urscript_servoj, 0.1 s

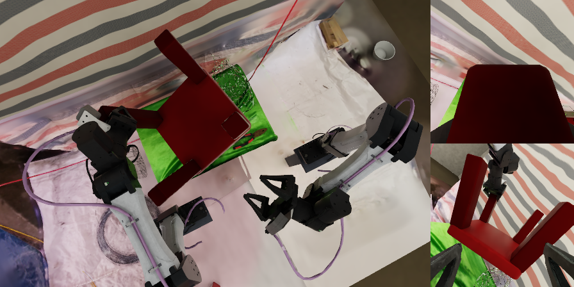R joints 118 89 42 78 78 -85, -3 48 757, 79 61 10, 29 -51 81, 89. L joints 4 65 64 -35 13 -32, 346 298 728, 80 -17 -57, 22 -81 55, 45. Camera 51 138 1387, 15 -8 -99, -44 -90 0
servoj([2.0582, 1.5461, 0.7322, 1.3624, 1.3683, -1.4871]) # right
rq_move(2) # right
servoj([0.0749, 1.1259, 1.1114, -0.6149, 0.2274, -0.5621]) # left
rq_move(127) # left

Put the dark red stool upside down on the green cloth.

servoj([2.0620, 1.5473, 0.7293, 1.3576, 1.3624, -1.4756]) # right
rq_move(1) # right
servoj([0.0905, 1.2227, 1.1195, -0.5198, 0.1906, -0.4119]) # left
rq_move(255) # left
